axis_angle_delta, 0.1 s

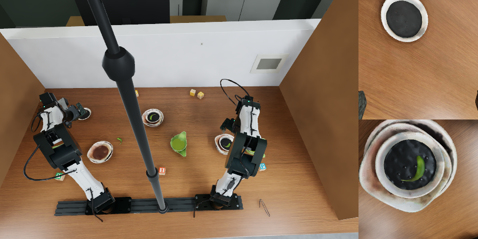R 281 -352 144, 0 0 -100, -63 -77 0, 100. L 428 454 136, 53 -5 -85, 47 -81 35, 99. Camera -175 -49 995, 55 -4 -83, -4 -100 2

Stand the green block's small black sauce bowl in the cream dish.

right position: 0.0 0.0 0.0; rotation: -0.50 -0.86 0.04 0.1; gripper: 10.0
left position: 2.9 1.8 0.0; rotation: 0.95 0.19 -0.26 7.3; gripper: 10.1
